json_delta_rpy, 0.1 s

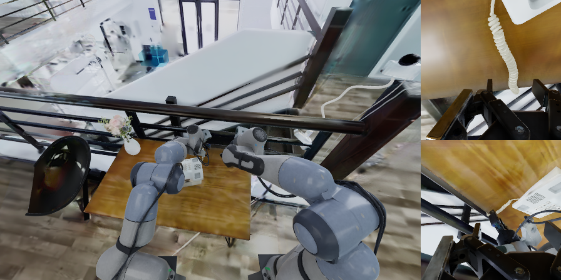R 566 -72 260, 38 32 -87, -64 77 0, 88. L 766 83 31, 30 -13 -95, 36 93 -1, 61. Camera -54 20 1126, 63 1 -77, -1 -100 -2

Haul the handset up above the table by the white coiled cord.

{"left": {"position": {"x": 1.0, "y": -0.2, "z": -3.7}, "rotation": {"roll": 0.2, "pitch": 0.2, "yaw": 0.0}}}
